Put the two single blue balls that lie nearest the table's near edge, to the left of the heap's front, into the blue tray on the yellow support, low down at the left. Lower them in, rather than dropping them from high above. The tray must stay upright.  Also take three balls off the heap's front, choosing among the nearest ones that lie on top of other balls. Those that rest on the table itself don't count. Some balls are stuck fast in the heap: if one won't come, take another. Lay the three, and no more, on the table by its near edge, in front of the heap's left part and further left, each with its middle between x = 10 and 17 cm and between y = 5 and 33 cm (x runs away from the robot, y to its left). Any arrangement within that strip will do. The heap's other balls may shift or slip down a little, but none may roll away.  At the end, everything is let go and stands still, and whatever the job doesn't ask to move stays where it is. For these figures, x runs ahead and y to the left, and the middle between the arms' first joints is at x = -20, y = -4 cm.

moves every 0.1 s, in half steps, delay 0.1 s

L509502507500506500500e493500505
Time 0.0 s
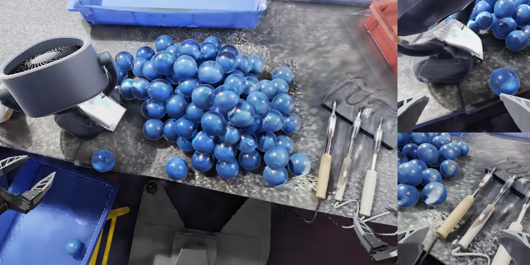C573 R603658248480559578596497527079e561635144 L402660277539560570587502450079e413632163

L533504522502518500500e475502522
L562508540502536502500e452502545
L585514545501552504500e433500568
L594522542499562506500e423490583
L591532528495566511500e418478594
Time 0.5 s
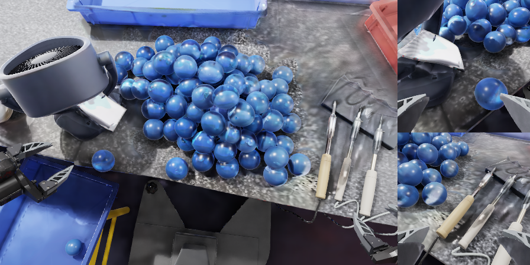C573 R603658248480559578596497527079e561635144 L415662284557560556568504427079e403631173

L572540510490568517500e420466598
L544544496487564522500e428456597
L515542488487554524500e441450585
L492538483487544524500e455450569
L479530483489532522500e467458553
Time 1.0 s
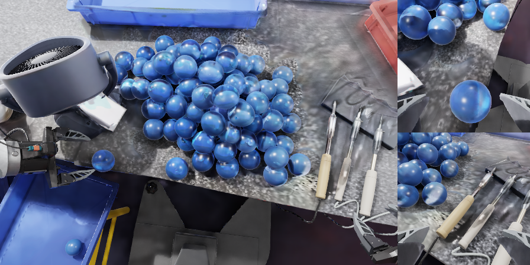C573 R603658248480559578596497527079e561635144 L428671285566574514518503402079e385622195

L483518490492518515500e482472531
L493506495497508506500e494488513
hold
hold
hold
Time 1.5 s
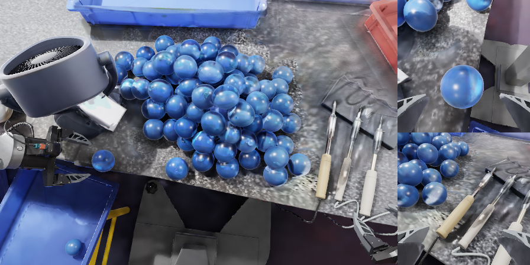C573 R603658248480559578596497527079e561635144 L425675283560580504506500400079e381617202

hold
L504512501
L508522503
L511526505e487476512
L513526504e482468515
L510530497
L516528496
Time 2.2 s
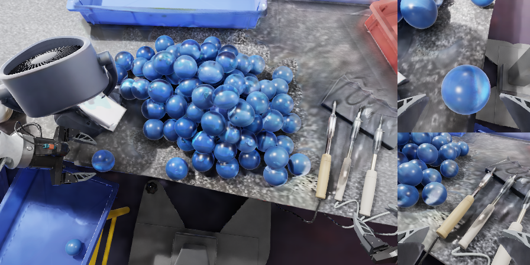C573 R603658248480559578596497527079e561635144 L428680284560580504506501400079e379613204

L518522502
L518522502e496488513
L516520502e494486513
L510518499
L506510499500500498467
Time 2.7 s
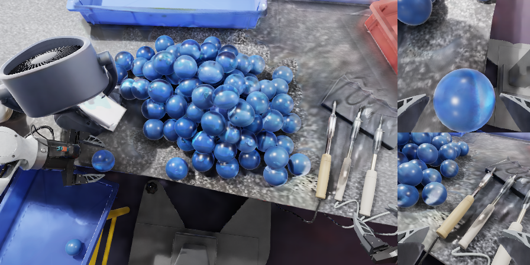C573 R603658248480559578596497527079e561635144 L432685284560580503505500400079e379612206

L502502502500500498467
L500500502500498500481
L500500500500498500483
L500500500500500500483
L502500502500500500483
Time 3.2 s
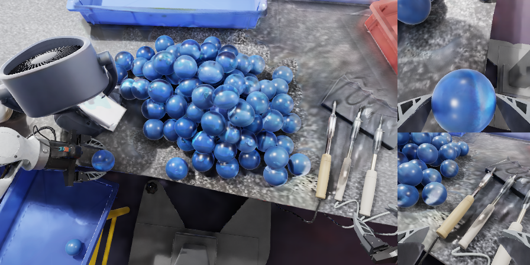C573 R603658248480559578596497527079e561635144 L432686284560580503506500400064e379613206

L500490498
L495478495
L493470493
L495470493
L495470493e489472493
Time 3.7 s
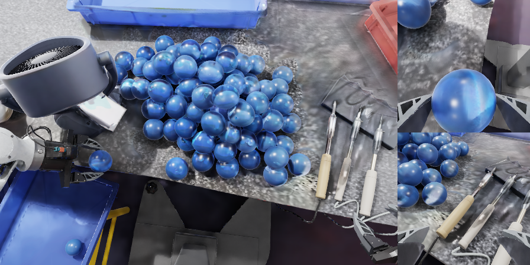C573 R603658248480559578596497527079e561635144 L431682283560580503506500400064e378611205

L495470493e489472493
L493476493
L497486494
L500494500
hold
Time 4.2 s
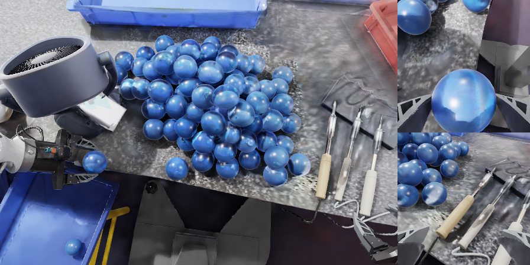C573 R603658248480559578596497527079e561635144 L430677281560580503506500400064e377608202

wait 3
L493514477498502500490e505510481
L465548420492504503490e517530435
L436572369487504510490e530534397
L437558381487500510490e528520407
L470522446495498505490e514504456
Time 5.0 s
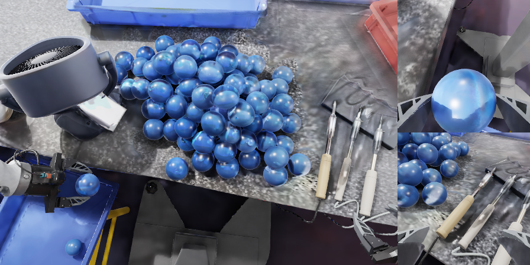C573 R603658248480559578596497527079e561635144 L421687263556583497503494400064e380612191

L493502491
hold
hold
hold
L492512503500498502490e502502500
L477540507501490506490e506510499
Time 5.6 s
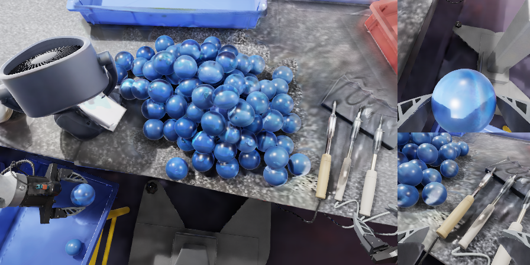C573 R603658248480559578596497527079e561635144 L419689260555584496504493400064e382613186

L455580508500478514490e512522498
L434618503499472520490e518532498
L422648490496470527490e522542501
L413670471495472535490e529548504
L415680451495478539490e533552508
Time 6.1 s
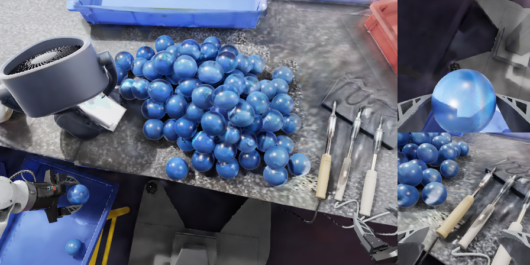C573 R603658248480559578596497527079e561635144 L402716261536593507526497403064e386620186

L420678432494488543490e538554511
L431668421494500543490e541554517
L447650424496512543490e541552521
L460626431495520541490e542548525
L477600447499528534490e540542525
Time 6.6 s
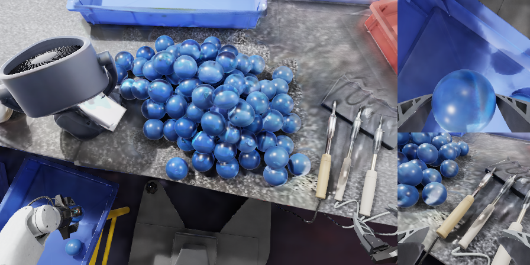C573 R603658248480559578596497527079e561635144 L382759244495600507526508404064e396633189

L487576463500532528490e536536525
L497556476501532522490e529528522
L501538490502526516490e523520519
L501522494499516510490e514512512
L500510498499506504490e507506507
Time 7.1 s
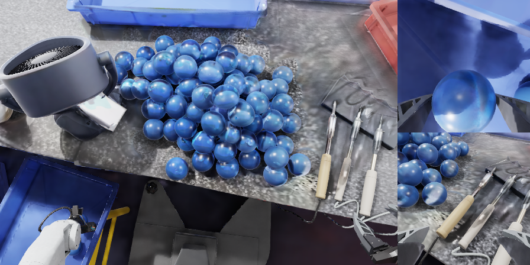C573 R603658248480559578596497527079e561635144 L379774238477596512499512401064e403640194

L500502502
hold
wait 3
L498512500
L498524500
L500528498
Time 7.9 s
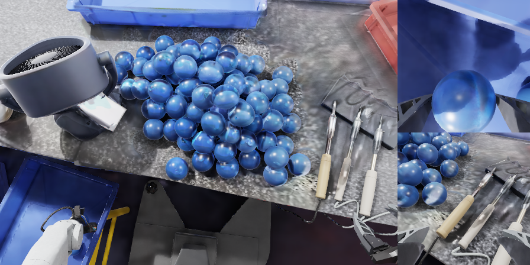C573 R603658248480559578596497527079e561635144 L379776238476596512497512401064e405642196

L500524498
L498522500
L500518500
L500508500500500500516
L500502498500500500516
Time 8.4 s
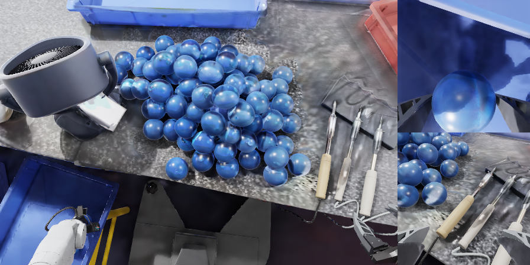C573 R603658248480559578596497527079e561635144 L379782238476596512497512401065e411646202

L498500500500500500512
hold
hold
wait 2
L504488497
L506476497
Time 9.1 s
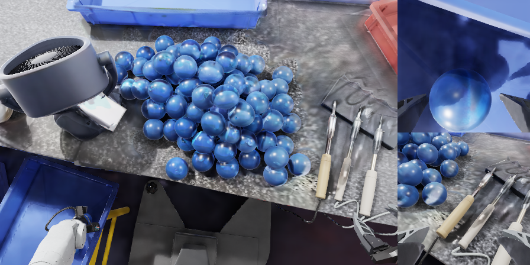C573 R603658248480559578596497527079e561635144 L379782238476596512497512401078e410646201

L505472495
L507472495
L507472495
L505472495
L504482497
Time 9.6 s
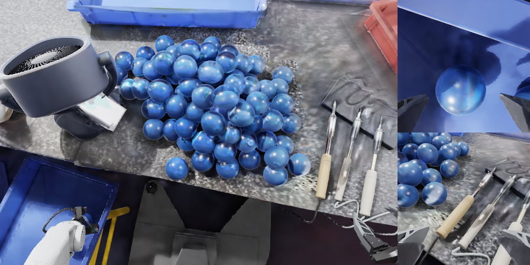C573 R603658248480559578596497527079e561635144 L381775237476596512497512401078e404641194

L500494498
hold
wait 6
L500496502500498498500e497498496
L505484503499488492500e491492491
L512466513498478482500e482482484
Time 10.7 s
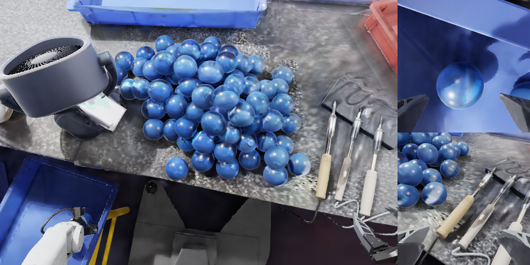C573 R603658248480559578596497527079e561635144 L381773236477597511499511401078e402639191

L518446526498474474500e473474481
L524420545500474468500e467466478
L537392564501480462500e462458475
L549362580506488457500e460452475
L558336585508500456500e461448477
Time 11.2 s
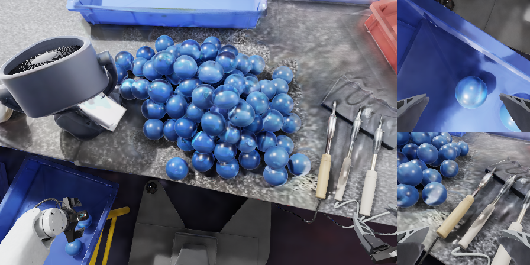C573 R603658248480559578596497527079e561635144 L390753245505600506523504403078e395631187

L567316578508512458500e461446481
L575308564509524460500e464446487
L576312542508534467500e468448490
L571332519507538477500e473454494
L563362502506536483500e479462495
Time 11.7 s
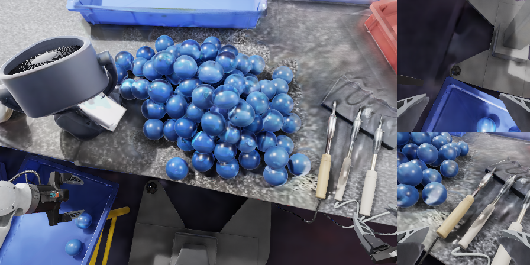C573 R603658248480559578596497527079e561635144 L409706260542591505507502400078e386618183

L547398492504530487500e486472498
L525440493503520494500e492482499
L510478497502508500500e496492501
L502496500
hold
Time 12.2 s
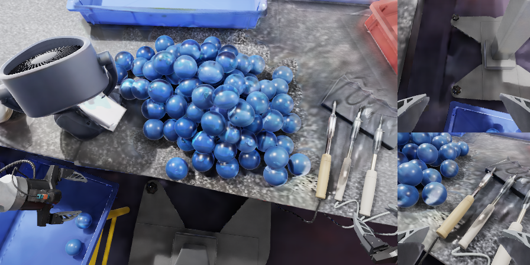C573 R603658248480559578596497527079e561635144 L418688259549587499489505401078e383613183

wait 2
L511500505500500498500e501504504
L539498519499496494500e502514514
L578494538501492490500e505526525
L612488549502490486500e507536539
L635480554500490482500e509540551
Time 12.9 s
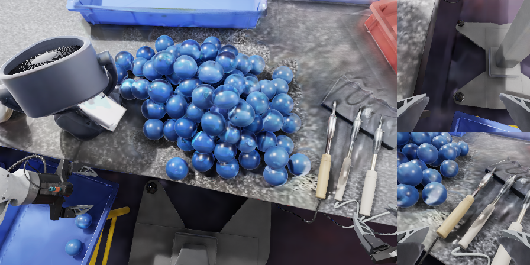C573 R603658248480559578596497527079e561635144 L428688264553585502495505400078e384616187

L646470553498492484500e511542565
L648464548498494488500e514538571
L640460537499496490500e514532575
L625460525497498494500e514524573
L605464514498500498500e511516569
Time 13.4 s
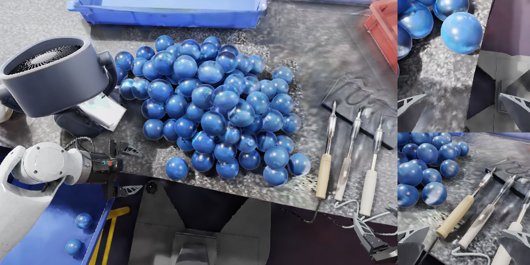C573 R603658248480559578596497527079e561635144 L463680276561579505505502400078e387625202

L583468505498500500500e510508559
L559478500498500502500e508504545
L534486499e506502529
L514494498e502500514
L504498497
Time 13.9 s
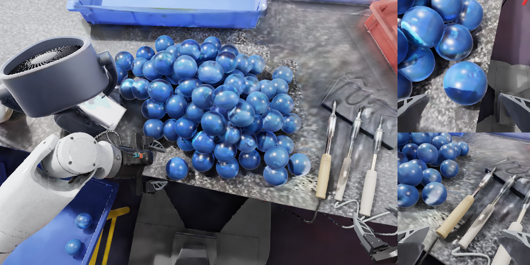C573 R603658248480559578596497527079e561635144 L478675277560580504506500400078e389627214

hold
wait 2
L508510497
L514520498
L518524498
L518524498
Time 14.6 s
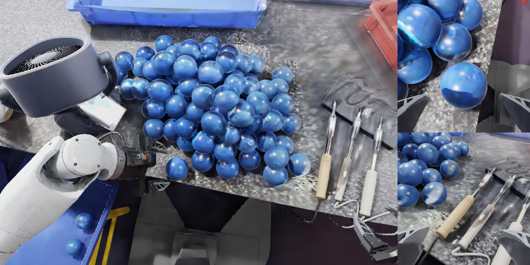C573 R603658248480559578596497527079e561635144 L480677277560580504506500400078e389628214

L512516498
L512514500
L517520504
L520524501
L518522502
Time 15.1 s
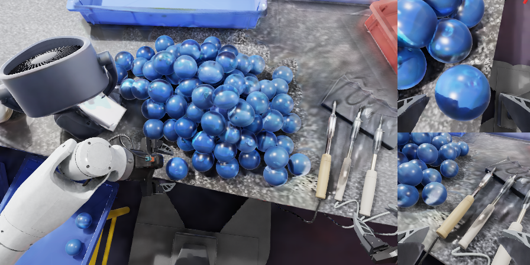C573 R603658248480559578596497527079e561635144 L483682277560580504506500400078e392631214

L518518502
L514514502
L508508501500500500468
L502502502500500500468
L502500500500500500481
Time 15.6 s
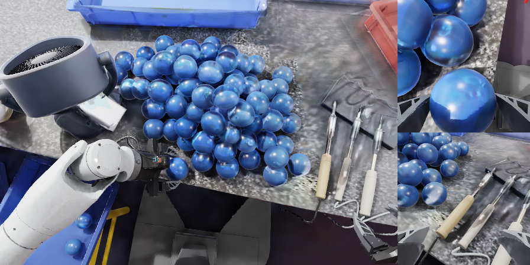C573 R603658248480559578596497527079e561635144 L486686277560580504506500400065e394633215

L502500500500500500483
L502500500500500500483
L502500500500500500483
L499488496
L497478494
L495470493
L493470493
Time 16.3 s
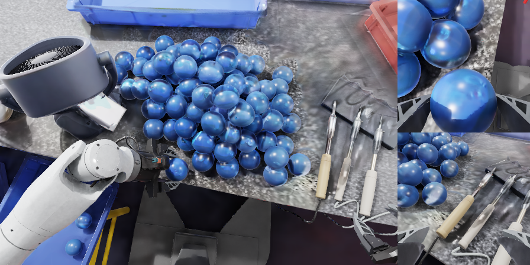C573 R603658248480559578596497527079e561635144 L486683276560580504506500400064e394632215

L493470493
L493470495
L495474495
L495484497
L498494498
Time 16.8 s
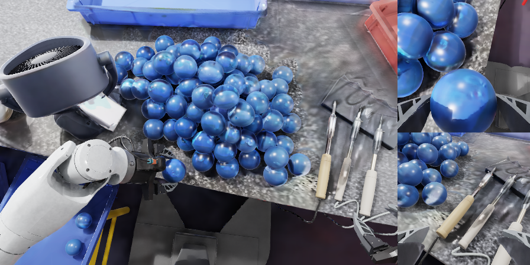C573 R603658248480559578596497527079e561635144 L484677274560580504506500400064e391630214

hold
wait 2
L498498500500502498490e500500498
L498498498501502492490e502506482
L491500495502502486490e506512459
L478502489504502481490e507514436
